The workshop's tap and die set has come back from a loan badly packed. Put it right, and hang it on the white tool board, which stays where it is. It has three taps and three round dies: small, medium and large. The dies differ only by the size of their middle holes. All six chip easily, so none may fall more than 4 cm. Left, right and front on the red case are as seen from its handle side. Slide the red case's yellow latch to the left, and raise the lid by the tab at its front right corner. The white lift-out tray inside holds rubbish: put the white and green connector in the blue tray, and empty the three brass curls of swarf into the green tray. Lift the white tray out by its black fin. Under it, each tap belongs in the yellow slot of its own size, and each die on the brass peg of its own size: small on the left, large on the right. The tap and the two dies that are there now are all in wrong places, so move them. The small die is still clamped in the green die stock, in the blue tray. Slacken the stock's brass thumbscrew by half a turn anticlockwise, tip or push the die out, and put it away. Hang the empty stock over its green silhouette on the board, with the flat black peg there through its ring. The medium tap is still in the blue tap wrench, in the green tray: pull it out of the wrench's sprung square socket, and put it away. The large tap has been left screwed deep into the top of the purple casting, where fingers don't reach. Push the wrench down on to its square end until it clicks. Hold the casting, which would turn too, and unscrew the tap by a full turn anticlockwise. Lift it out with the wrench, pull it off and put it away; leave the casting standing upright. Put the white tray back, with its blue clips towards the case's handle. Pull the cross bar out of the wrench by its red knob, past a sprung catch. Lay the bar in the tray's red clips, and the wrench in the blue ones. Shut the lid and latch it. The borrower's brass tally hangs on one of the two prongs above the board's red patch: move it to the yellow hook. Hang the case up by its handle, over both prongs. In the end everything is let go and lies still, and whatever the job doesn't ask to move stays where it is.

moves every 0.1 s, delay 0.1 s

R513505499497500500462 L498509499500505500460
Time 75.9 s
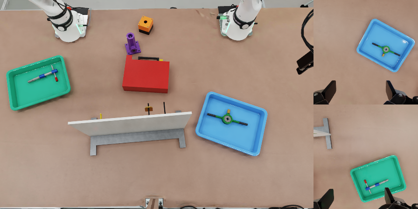C571 R346653333500600503400501497089e356596448 L618645326505600500401505487090e619597443

R525510497493500499462 L497518498500510500460
R538515497490500499463 L495527496501514500460
R547517502489500499478 L493531496501517500460
R551515508488500498493 L492532497500518501476
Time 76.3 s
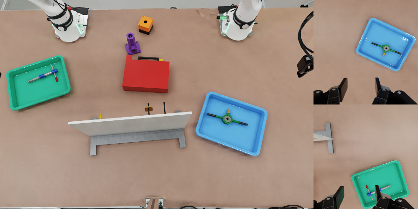C571 R354658328500600497400500496052e356596450 L617651325505600501400505497049e619597443

R551513511488501498500 L491532496500519501481
R549512513488501497500 L491532497500519501500
R548512513488501497500 L490531497500519501500
R533508512491501497500 L491522498500514501500
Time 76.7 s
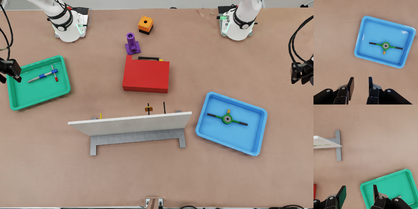C571 R369663328501599486400500495052e358595456 L616661324505600501401505516030e619597443

R533509512492501498500 L491522498500514501500
R535509510491501498500 L491523497500515501500
R542510508490501498500 L491527496500517502500
R533507509492501498500 L492521496500513502500
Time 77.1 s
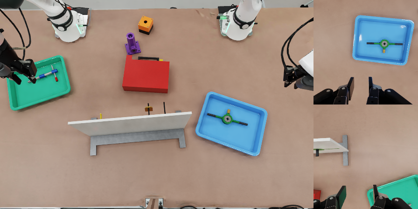C571 R380667328502597478400500494052e359595461 L614668323505600501405505530030e619597443

R533507511492501498500 L491523496500513502500
R533507510492501498500 L490525495500515502500
R539508509490502498500 L489529495500517502500
R530505510493501499500 L490522496500513502500
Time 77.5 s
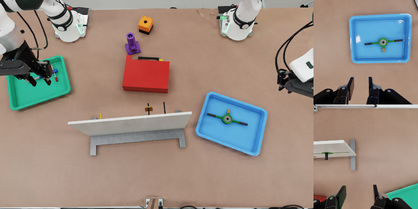C571 R391671328504596471400502494052e360595463 L613676322505600501410504543030e619597442

R531506511492501500500 L490523496500513502500
R531506509492501500500 L490524495499515502500
R535507508490501500500 L489528495499517502500
R525505508492501501500 L491522496500513502500
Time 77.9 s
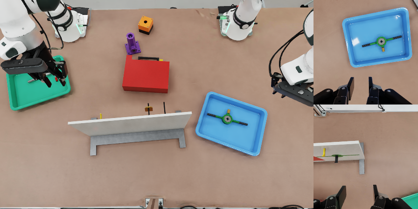C571 R403675329506594465400504494052e361595464 L612683321505600500416504555030e619598440

R526506508492501501500 L490523497500514502500
R528506506492501501500 L490524495500515502500
R535507505491501501500 L489528494500517502500
R527505505493501501500 L491522496500513502500
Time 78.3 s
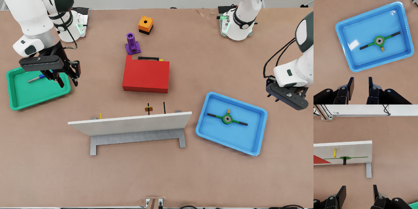C571 R413678330506591459400503493052e362595464 L610691321504600500425503566030e619598438

R530508503493501501500 L491524496500513502500
R532510500492501501500 L490525495500515502500
R538512498491501500500 L490528495500517502500
R529511498493501500500 L491521496500513501500
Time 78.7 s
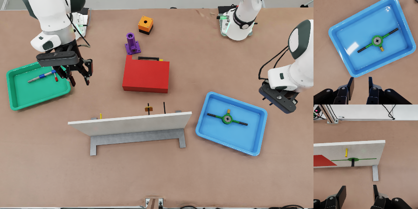C571 R424680332505588452400502493052e364596464 L609698320504600501435502576030e619599436

R530512496494501500500 L491523495500514501500
R531511494493501500500 L491524495499515501500
R537512493492501500500 L491528494499517501500
R530509494494500500500 L493522496499513501500
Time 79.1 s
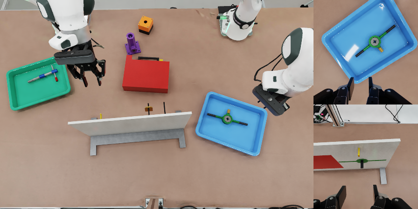C571 R434685333505585447400501493052e366596461 L607706319503600500446501584030e619600433

R533509493494500499500 L493524496500514501500
R536508490493500499500 L493525495500515501500
R542509489491501499500 L493529494500517501500
R535507491494500498500 L494523495499513500500
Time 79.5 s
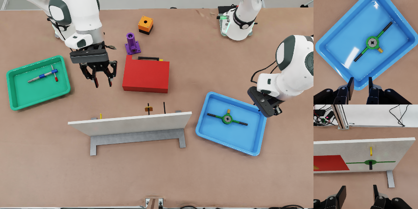C571 R443689333504581441400500493052e369596456 L606713318502600501458500591030e619601429

R537509491494500498500 L494524495499514500500
R539508489493500498500 L494525495499516500500
R544510488492500498500 L495528495499518500500
R535508490495501499500 L497522496500514500500
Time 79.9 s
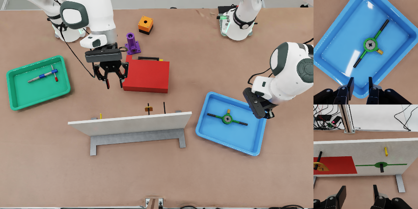C571 R456693333506576435400501492052e371598447 L604722317501600501473500596030e619603425

R537510489495501499500 L497524495500514499500
R540510488493500499500 L497525494499515499500
R546512489491500499500 L496529493499518500500
R538510492494500499500 L497523495499514500500
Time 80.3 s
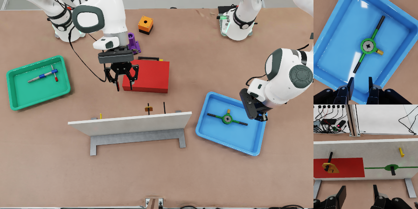C571 R464696332506572431400500492052e373600439 L603728317501600501485499599030e619605422

R539512490493501499500 L498525495499514500500
R541512486491501499500 L498526495499515500500
R543513484489501498500 L497528495499517500500
R536511486492500498500 L498522496499514500500
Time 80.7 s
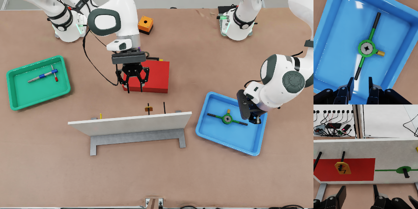C571 R474701331506567426400500492052e377604430 L602736316501600501498499600030e619607417

R529512483493500499500 L498524496499514500500
R521509480492500499500 L498523495499514500500
R517507479491501499500 L498523495499514500500
R515506481492501499500 L498521496499513500500
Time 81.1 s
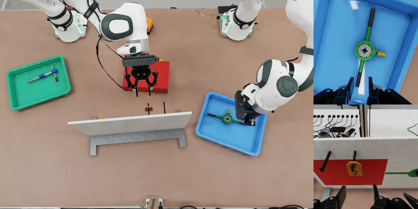C571 R481705328507562422400500491052e381609423 L601743316501600501511499599030e620610414

R513503486493501499500 L498516496499510500500
R510499489495500499500 L499513495499509500500
R508496491496500499500 L499510495499508500500
R505494492497501499500 L499509495499508500500
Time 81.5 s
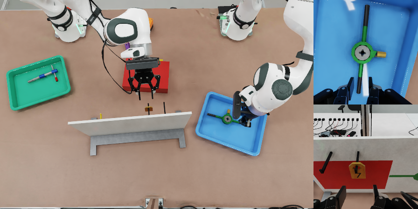C571 R483708326507560420400499491052e383611420 L600748316501600501519499598030e620612411

R504493493497501499500 L499509495499507500500
R504494494497501499500 L499509494499507500500
R504495495497501499500 L499510494499507501500
R504496496 L499507494499506501500
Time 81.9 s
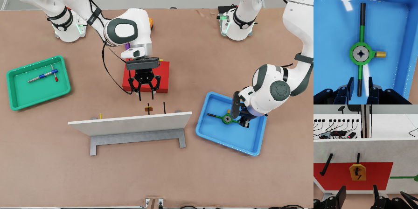C571 R483707325507559419400500491052e383611420 L600750316501600501525499597030e620613410

R503498497 L499504494499504501500
R502500498 L499502494499503500500
L499500494
L499500494
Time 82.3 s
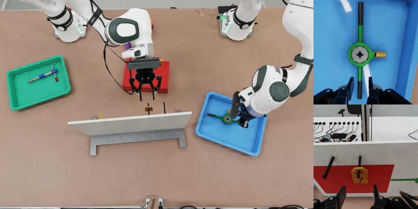C571 R484706324507558418400500492052e384612420 L600751316500600501526499596030e621614409

L499500494
L499500494
L500500495
L500501497
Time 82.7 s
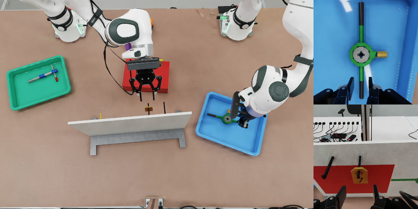C571 R484706324507558419400500492052e384612420 L600751315500600500528500596030e621614409

L500501498
hold
hold
hold
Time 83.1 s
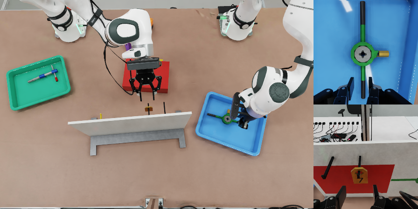C571 R484706324507558419400500492052e384612419 L600752314500600500528500596030e621614408

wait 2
R501501493 L501506501
R503503486500502500500 L501512501
R503506482 L501518501
R504511480 L501522501
R505511485 L501518501
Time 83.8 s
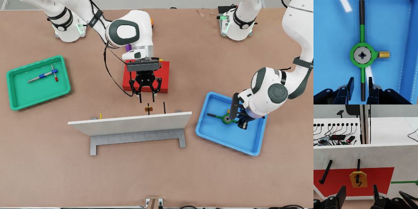C571 R484706321506557418400501494052e384613418 L600755314500600500529500596030e621616407

R504512487 L502515501
R504510488 L503512500
R504508490 L503508499
R503507490 L503506499
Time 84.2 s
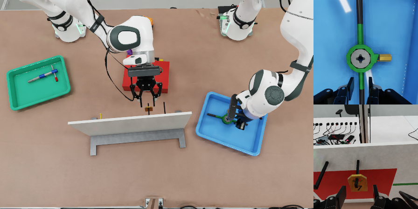C571 R485709317505557418400501494052e385616415 L599759315499600500530500595030e622618404

R503507491 L503504499
R503507490 L503504499
R503507491 L503503499
R503505493 L502505499
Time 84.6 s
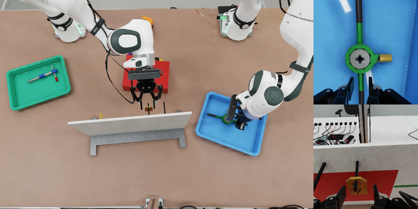C571 R485711315505557418400501494052e386617413 L599760315499600500530500595030e622618404

R503504496 L502506499
R503502497 L502505499
R503501498 L502504499
R503501498 L503502498
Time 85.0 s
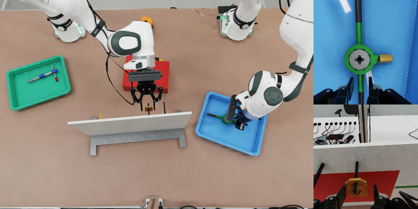C571 R485711314505557418400501495052e386618413 L599761315499600500530500595030e622619403

R502502499 L503501498
R501502499 L502501499
R501502499
hold
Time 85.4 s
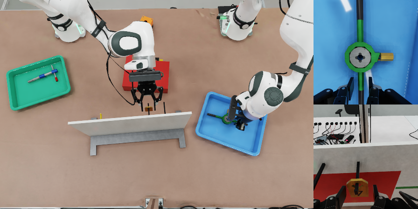C571 R485712314505557418400500494052e387618412 L600762315500600500528500596030e622619403

hold
hold
hold
hold
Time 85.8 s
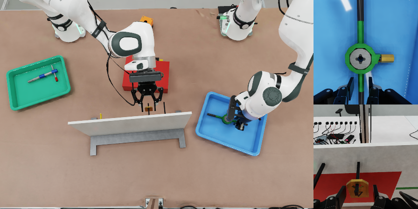C571 R486712314505557418400500494052e387619412 L600762315500600500528500596030e621619403

hold
R499500501500500500460 L500500500500500500470
R499500501500500500460 L500500500500500500470
R499500501500500500460 L500500500500500500471
R499500501500500500463 L500500500500500500489
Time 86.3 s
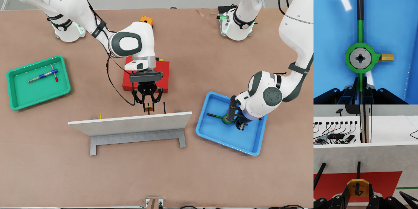C571 R486712314505557418400500493034e387619412 L600762315500600500528500596011e621619403

R499500501500500500466 L500500500500500500489
R499499501500500500466 L500500500500500500489
R499499501500500500466
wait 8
R499496501
R499493501
R499490501
R499487501
R498487505
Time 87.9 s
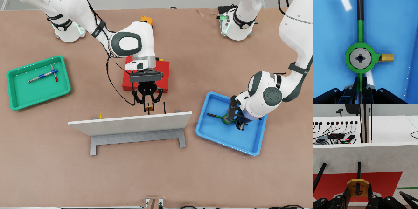C571 R486711314506557418400500493034e387618412 L600762315500600500528500596011e621619403

R497489510
R495492515
R494494519
R494494522
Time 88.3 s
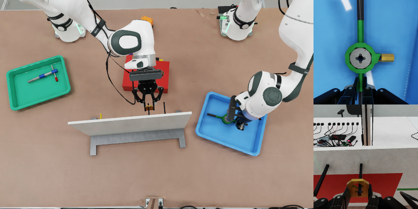C571 R487710315507557418400500492034e386617413 L600762315501600500528500596011e621619403

R493494523
R482492520503502500490
R473492518505503499490
R459491519508502500490
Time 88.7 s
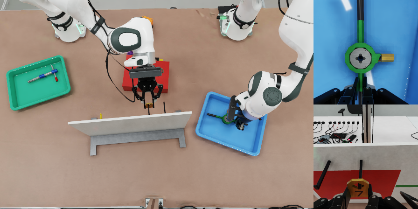C571 R485710318507559419400501492034e385615416 L600762315501600500528500596011e621619403

R447489516509501501490
R439489512510502502490
R437489510510502502490
R439490511509501502490
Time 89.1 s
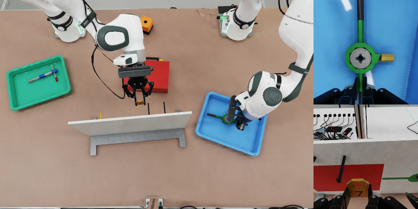C571 R472708320507567426400501492034e379609421 L600762315501600500528500596011e621619403

R442491512509501501490
R455492512506501501490
R455492510507501501490
R454492510508501501490
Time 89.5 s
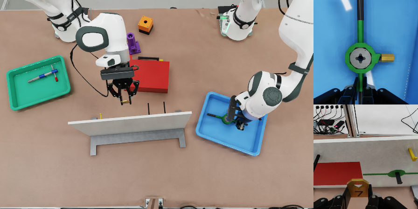C571 R459707321507573432400502492034e372604428 L600762315501600500528500596011e621619403

R449492508509501502490
R457491506506501502490
R456491501508501502490
R459492499509501501490
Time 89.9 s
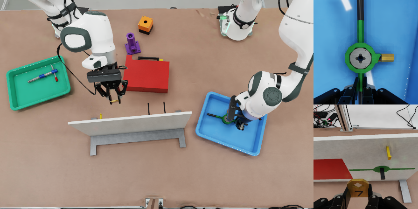C571 R447706322506579439400502492034e369601433 L600762315501600500528500596011e621619403

R461492496510501501490
R468493496507501501490
R477495493506501501490
R486497492506500501490
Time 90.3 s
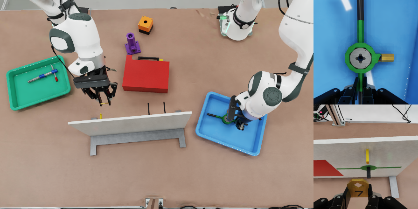C571 R437705319506584446400502492034e367600435 L600762315501600500528500596011e621619403

R490498490506500501490
R493498490505501501490
R497499489504501501490
R501501489503501500490
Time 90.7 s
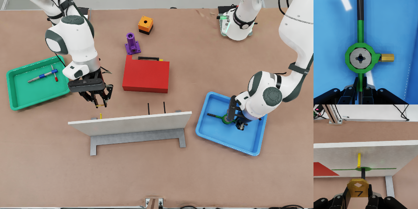C571 R434704317505586449400501492034e367600435 L600762315501600500528500596011e621619403

R503504488503500500490
R503506486503500500490
R503507485503500500490
R503506486
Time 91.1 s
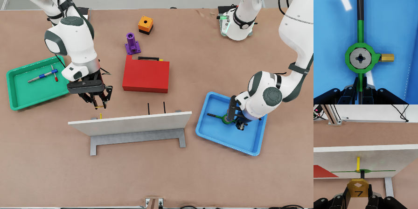C571 R435704315505586449400501492034e367600434 L600762315501600500528500596011e621619403

R503505489
R502504491
R502504493
R501503494
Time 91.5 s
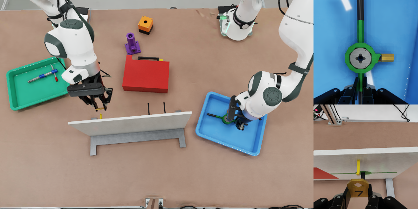C571 R435704314506586449400502492034e366601432 L600762315501600500528500596011e621619403

R501503494
R502503495
R503502496
R503502498
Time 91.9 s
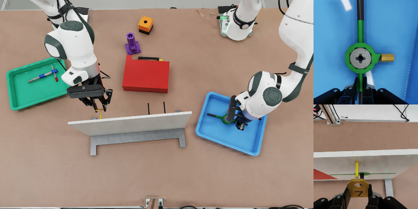C571 R435705312505587450400501492034e366602430 L600762315501600500528500596011e621619403

R502501500
R502500502
R501499503
R500498502
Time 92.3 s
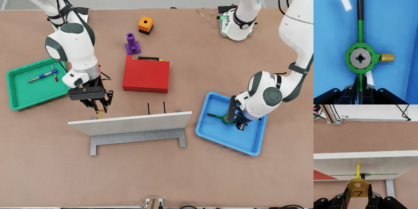C571 R436706312505587451400502492034e366602429 L600762315501600500528500596011e621619403

R499498502
R498498501
R497498501
R497498501
R497498501
R497498501
R497498501
R497498501
R497498501
R498498501
R498499501
R498499501
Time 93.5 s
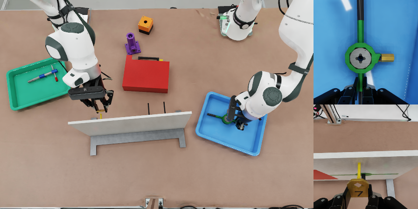C571 R436705312505587451400501492034e366602429 L600762315500600500528500596011e621619403

R499500502
R499500502
R499501502
R499501502
R499501502
hold
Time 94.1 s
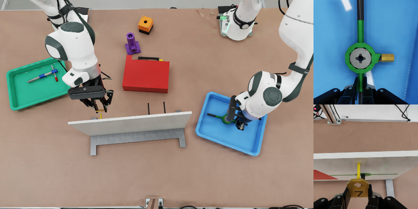C571 R435705312505587451400501492034e366602430 L600762315500600500528500596011e621619403

hold
R502501498
R504502496500501499490
R505503493
R506503491
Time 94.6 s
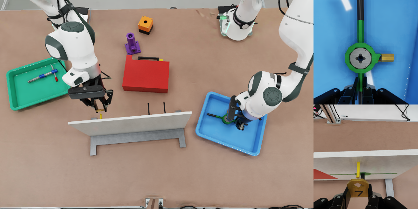C571 R435705312505587451400501492034e366602430 L600762315500600500528500596011e621619403

R506504488
R506504485
R506504485
R507504486
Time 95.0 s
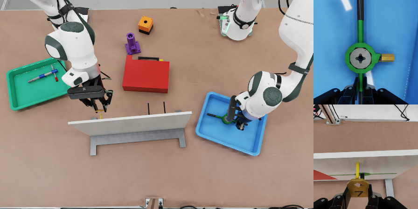C571 R435705312505587451400501493034e366602430 L600762315500600500528500596011e621619403

R508505488
R509506489
R509506489
R509506489
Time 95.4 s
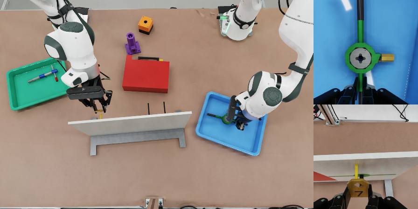C571 R434704311504587450400501493034e366602429 L600762315500600500528500596011e621619403

R509507490
R508507492
R505506495
R502503498
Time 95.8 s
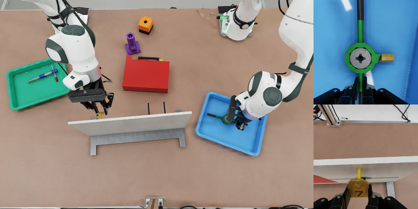C571 R436706309505587451400501493034e366603426 L600762315500600500528500596011e621619403

R502498499
R501496500
R501496501
R501496501
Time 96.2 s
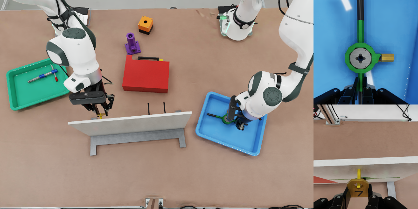C571 R436707308505587452400502493034e366604425 L600762315500600500528500596011e621619403

R501496501
R501496501
R501497500
R501498499
R501500497
R501501496
R501502495
R501504494
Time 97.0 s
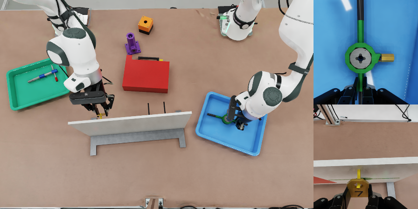C571 R436707308504587451400501493034e366604425 L600762315500600500528500596011e621619403

R502505493
R502507492
R502507493
R502507495
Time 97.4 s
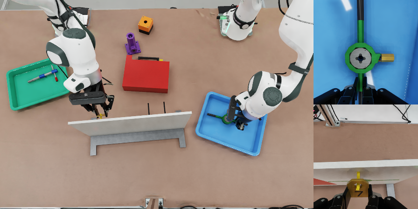C571 R436707307505586450400501493034e366604424 L600762315500600500528500596011e621619403

R502507496
R502507497
R502507498
R502507498
R502506498
